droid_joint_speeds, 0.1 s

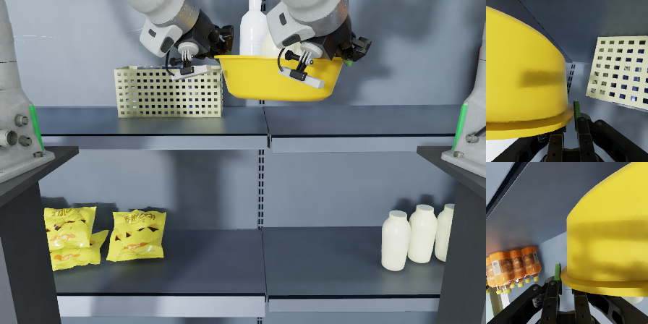R joints 49 -7 27 -166 -66 113 -7, 260 -192 526, 78 -41 -46, 56 80 23, 16. L joints -96 -2 51 -158 157 140 -4, 378 53 524, 76 -43 -48, 35 90 -26, 16. Camera -573 -1 565, 96 1 -29, 1 -100 0

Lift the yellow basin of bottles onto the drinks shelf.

[-0.29, -0.03, -0.32, -0.08, -0.71, 0.26, 0.05, 1.00, 0.06, 0.44, -0.07, 0.39, -0.06, 0.19, -0.29, 1.00]
